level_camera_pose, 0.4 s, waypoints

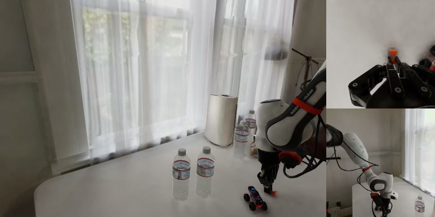R 404 510 617, 8 99 -11, -78 0 -62, 11. Camera 526, 0 29 96, 100 0 0
R601627404508599489422500438011

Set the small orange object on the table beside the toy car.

R600628405508599490422500437004
